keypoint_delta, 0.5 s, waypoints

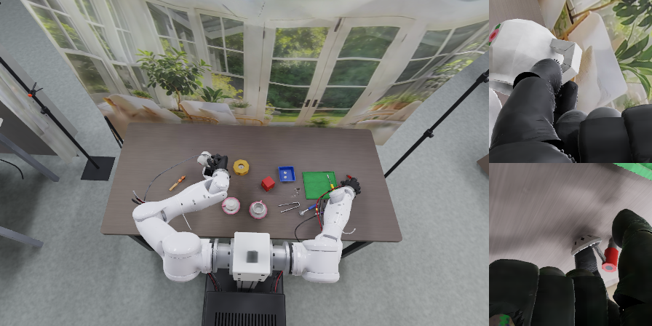R 614 1390 657, -15 53 83, -98 -20 -5, 30, tips 8 -121 196, 12 -165 192, -3 -123 118, 10 -123 107, 24 -121 99. L -150 1201 698, -74 45 50, 55 -3 84, 8, tips -13 131 192, -16 148 189, -28 122 116, -12 121 111, 6 120 103. Camera 1408, 2 87 49, 100 -2 0

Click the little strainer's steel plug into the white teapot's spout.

R498501471505501500496499500t500500500i500501500 L456456521538566467550569479t500500500i500500500
